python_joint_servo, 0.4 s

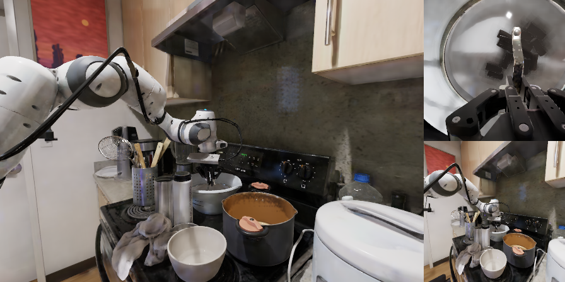R joints 18 30 -4 -92 6 133 -22, 711 195 103, 17 10 -98, -52 85 0, 13. Camera 159 -478 409, 64 76 -12, 77 -64 0
arm.servo_j([0.312, 0.529, -0.070, -1.604, 0.111, 2.316, -0.389])
arm.gripper.move(0.013)

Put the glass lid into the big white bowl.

arm.servo_j([0.310, 0.537, -0.066, -1.602, 0.123, 2.334, -0.396])
arm.gripper.move(0.000)
